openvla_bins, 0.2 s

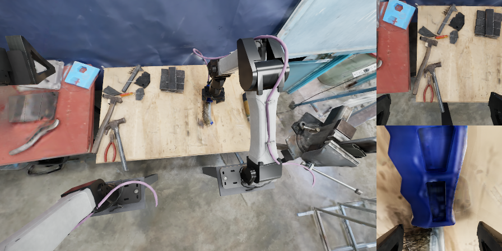R 127 -135 793, -5 40 92, 100 5 4, 66. L -313 -103 264, -9 -22 97, 99 -10 7, 90. Camera 741, 6 -27 -96

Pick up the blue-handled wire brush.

128 129 131 128 128 128 186 128 128 128 128 128 128 255
